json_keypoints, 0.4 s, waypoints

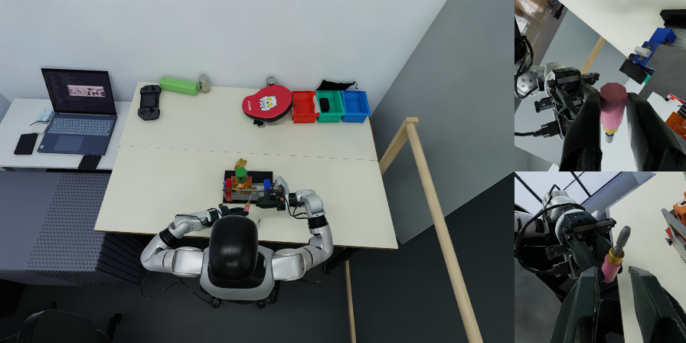R 236 -55 172, -9 99 -13, 81 -1 -59, 23. L 210 -4 141, 33 -89 -31, 70 45 -55, 17. Camera -155 -40 1126, 48 0 -88, 3 -100 2
{"right": {"points": [246.0, -173.9, 188.2, 218.4, -55.2, 184.6, 252.9, -55.7, 159.5]}, "left": {"points": [170.2, 102.7, 178.6, 222.9, 4.1, 131.3, 197.2, -12.5, 151.4]}}

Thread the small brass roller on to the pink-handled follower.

{"right": {"points": [250.5, -187.7, 196.3, 223.0, -69.4, 188.3, 257.5, -70.1, 165.5]}, "left": {"points": [169.1, 104.6, 177.5, 214.3, 1.6, 134.5, 201.3, -7.3, 146.8]}}
